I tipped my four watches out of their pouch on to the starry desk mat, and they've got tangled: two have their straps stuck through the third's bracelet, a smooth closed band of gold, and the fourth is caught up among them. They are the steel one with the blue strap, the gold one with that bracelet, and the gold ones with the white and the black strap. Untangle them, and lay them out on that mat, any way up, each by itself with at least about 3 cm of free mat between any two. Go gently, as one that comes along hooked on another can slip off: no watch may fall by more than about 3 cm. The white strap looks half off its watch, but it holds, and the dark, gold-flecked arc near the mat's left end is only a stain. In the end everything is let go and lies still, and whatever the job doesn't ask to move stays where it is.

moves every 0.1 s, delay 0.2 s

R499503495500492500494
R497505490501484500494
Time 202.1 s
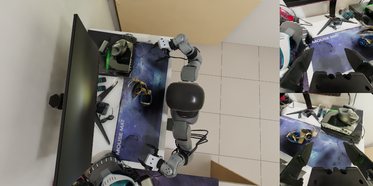C580 R517722348421558480477502597082e580719341 L500726212428556541549499587082e561725206

R496507486501479499490
R496507485501477499492e504488506
R497507485501477499489e505485508
R497507485500477500493
R496506485500477501490
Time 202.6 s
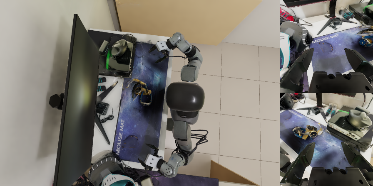C580 R515724343430559460451502587066e580718342 L500726212428556541549499587082e561725206

R497507485501477500493
R497507485501477500490e493486512
R498507486502477499493e493483513
R498506485500477500490
R497506485500478500493
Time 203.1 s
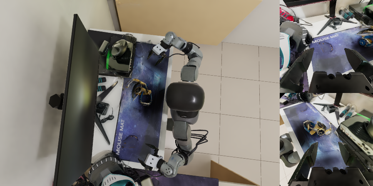C580 R514728337451561438422501563049e576713347 L500726212428556541549499587082e561725206

R497506485500477500490
R498506486501477499493e483483513
R499506486500477499490
R498506485499478500493
R497506485501480501493
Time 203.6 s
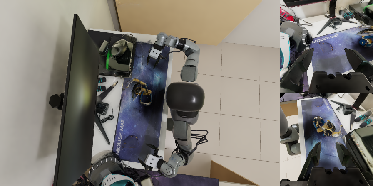C580 R513731331475563426406502533034e569707352 L500726212428556541549499587082e561725206

R498507485504482500500
R499505489504487500500e487486505
R498505490508490500500e489483505
R496505489509490501500
R495504486509490502500
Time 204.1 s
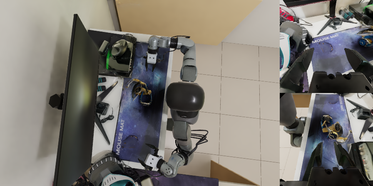C580 R513735326492567427401502513029e562703355 L500726212428556541549499587082e561725206

R496506488511491502500
R496506489512490502500e486484502
R495505489512491502500e485483502
R497505490510491501500
R498506488508492500500
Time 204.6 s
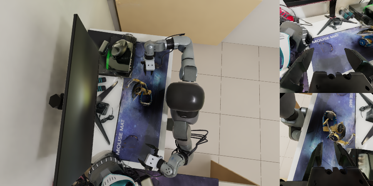C580 R510737321500579438400497496029e556699355 L500726212428556541549499587082e561725206

R496505491509493501500
R497504493509494501500e487494499
R497503494508494501500e488492499
R497503494507495501500
R497504494506495501500
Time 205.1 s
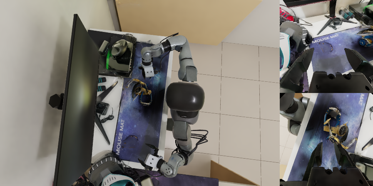C580 R510739316507586449401499483029e550697355 L500726212428556541549499587082e561725206

R497503495506496501500
R496501496505496502500
R496500496505496501500e491492499
R496499497504497502500e492490499
R497500497503498501500
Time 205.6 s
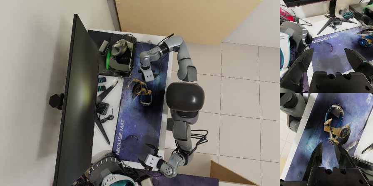C580 R509741313510590457403499476029e546696354 L500726212428556541549499587082e561725206

R499501496502498500500
R496499496503497502500
R496499497504497502500
R496499497504497502500e492493498
R495499496504497502500e491492498
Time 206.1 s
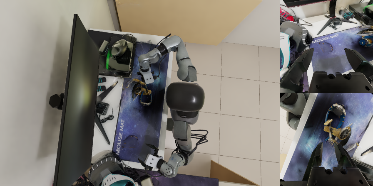C580 R509742312512591461404501472029e542695354 L500726212428556541549499587082e561725206

R496499496504497502500
R498501496503497501500
R496500496503497502500
R495499497503498502500
R495497498502499502500
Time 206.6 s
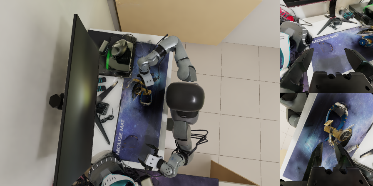C580 R509743310514593466405502468029e540694353 L500726212428556541549499587082e561725206

R496497500e497493499
R496496500e498493499
R496496499
R497497498
R496496499
